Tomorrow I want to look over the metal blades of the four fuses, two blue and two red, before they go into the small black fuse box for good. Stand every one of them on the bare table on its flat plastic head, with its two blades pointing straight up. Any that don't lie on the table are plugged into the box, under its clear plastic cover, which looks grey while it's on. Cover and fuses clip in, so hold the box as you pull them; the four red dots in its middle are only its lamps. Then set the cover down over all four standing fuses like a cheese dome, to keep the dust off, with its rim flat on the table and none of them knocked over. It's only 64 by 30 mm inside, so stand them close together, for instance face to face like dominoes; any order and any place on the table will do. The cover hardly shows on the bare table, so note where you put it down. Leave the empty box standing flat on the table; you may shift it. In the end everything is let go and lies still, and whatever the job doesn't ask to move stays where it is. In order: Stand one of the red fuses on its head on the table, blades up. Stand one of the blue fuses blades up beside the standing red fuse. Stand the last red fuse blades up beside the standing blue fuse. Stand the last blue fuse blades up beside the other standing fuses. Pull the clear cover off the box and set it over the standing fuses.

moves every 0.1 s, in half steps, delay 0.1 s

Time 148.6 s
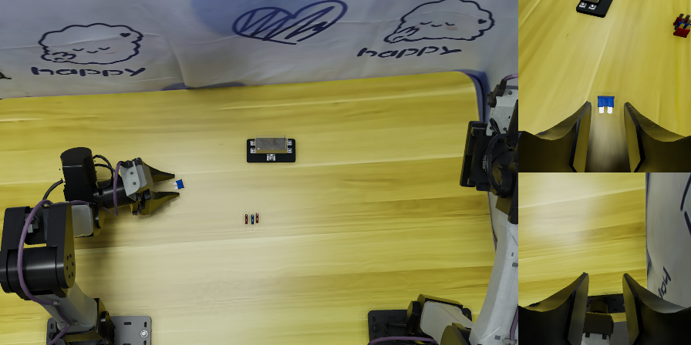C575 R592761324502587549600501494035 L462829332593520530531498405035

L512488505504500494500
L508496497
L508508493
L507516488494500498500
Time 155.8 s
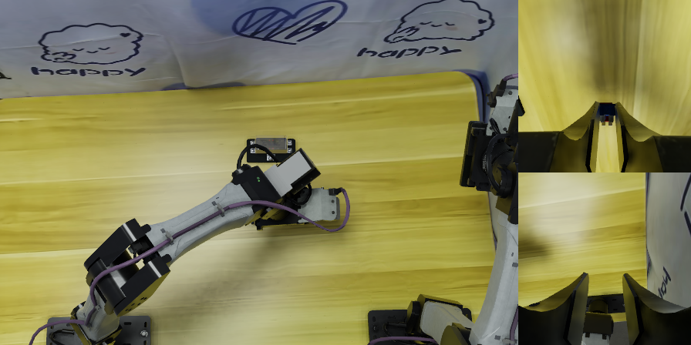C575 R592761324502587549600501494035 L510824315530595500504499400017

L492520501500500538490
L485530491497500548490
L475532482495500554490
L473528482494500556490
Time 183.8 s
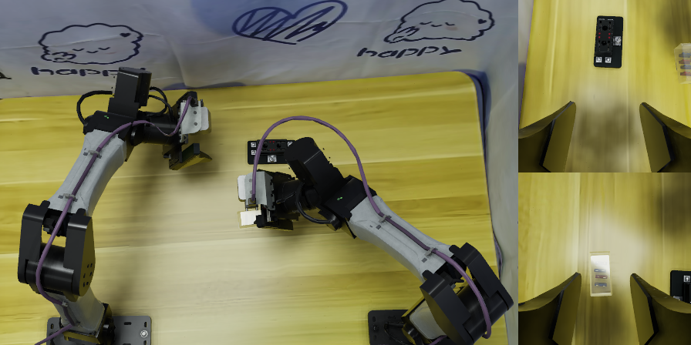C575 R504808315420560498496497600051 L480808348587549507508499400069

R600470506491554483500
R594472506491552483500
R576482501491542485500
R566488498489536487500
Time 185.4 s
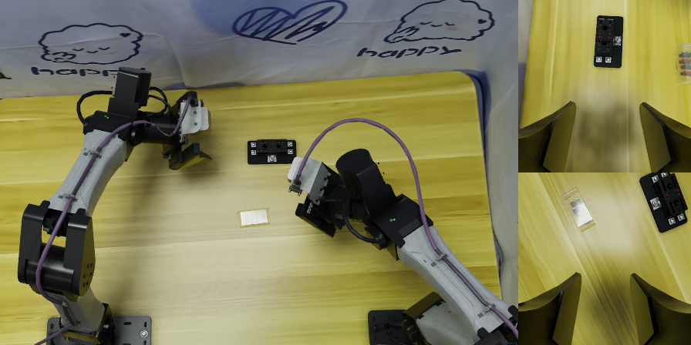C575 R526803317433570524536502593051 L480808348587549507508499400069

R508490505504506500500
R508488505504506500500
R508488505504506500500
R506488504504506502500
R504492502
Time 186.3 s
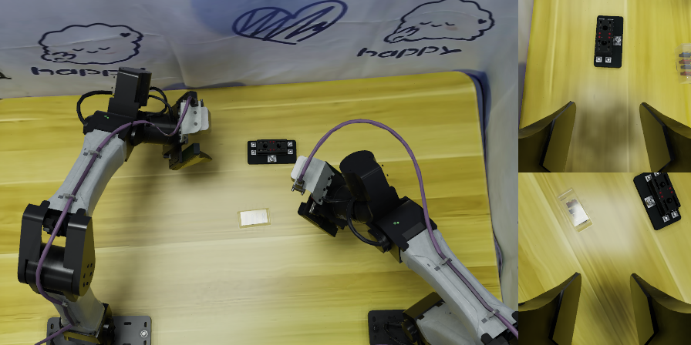C575 R527802317434570528539500592051 L480808348587549507508499400069

hold
hold
hold
hold
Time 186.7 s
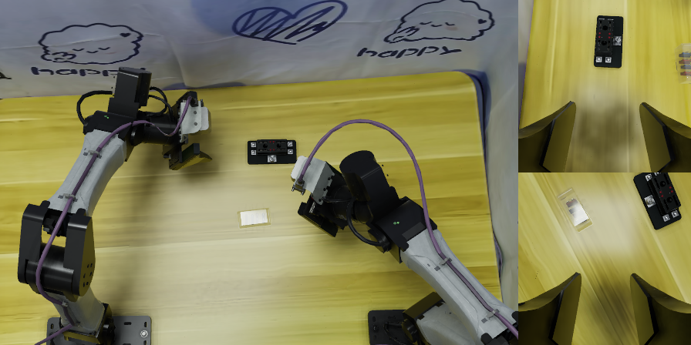C575 R527802317434570528539500592051 L480808348587549507508499400069

hold
hold
hold
hold
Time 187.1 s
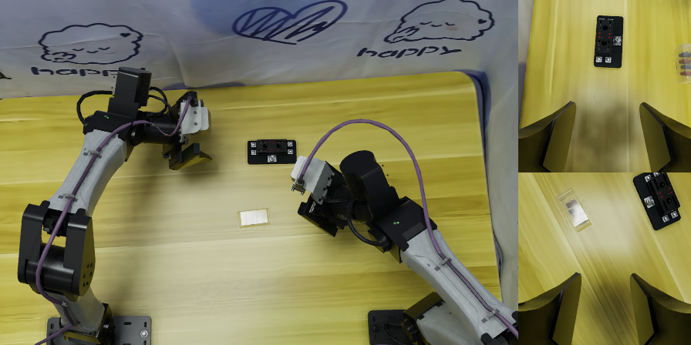C575 R527802317434569528539500592051 L480808348587549507508499400069

hold
hold
hold
hold
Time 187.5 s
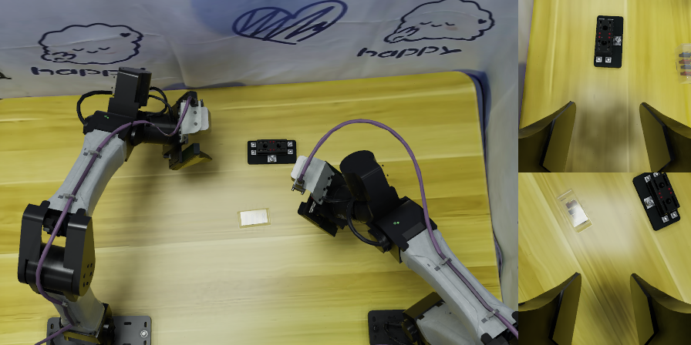C575 R527802317434569528539500592051 L480808348587549507508499400069

done
